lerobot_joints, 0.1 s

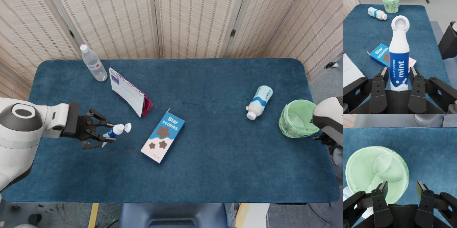R joints -24 9 -9 -133 14 149 -1, 470 -542 150, 16 1 -99, -99 -4 -16, 52. L joints 17 -3 0 -141 -52 110 91, 432 213 224, 3 -77 -64, -100 -3 0, 37. Camera 223 -8 896, 38 2 -92, 1 -100 -2
{"right_j1.pos": -23.7, "right_j2.pos": 9.4, "right_j3.pos": -8.8, "right_j4.pos": -132.8, "right_j5.pos": 13.7, "right_j6.pos": 149.0, "right_j7.pos": -1.1, "right_grip.pos": 61, "left_j1.pos": 17.1, "left_j2.pos": -3.2, "left_j3.pos": 0.3, "left_j4.pos": -140.9, "left_j5.pos": -51.8, "left_j6.pos": 109.9, "left_j7.pos": 91.3, "left_grip.pos": 44}

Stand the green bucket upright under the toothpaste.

{"right_j1.pos": -24.1, "right_j2.pos": 9.8, "right_j3.pos": -8.9, "right_j4.pos": -132.5, "right_j5.pos": 14.2, "right_j6.pos": 149.1, "right_j7.pos": -1.7, "right_grip.pos": 61, "left_j1.pos": 17.1, "left_j2.pos": -3.2, "left_j3.pos": 0.3, "left_j4.pos": -140.9, "left_j5.pos": -51.8, "left_j6.pos": 109.9, "left_j7.pos": 91.3, "left_grip.pos": 0}
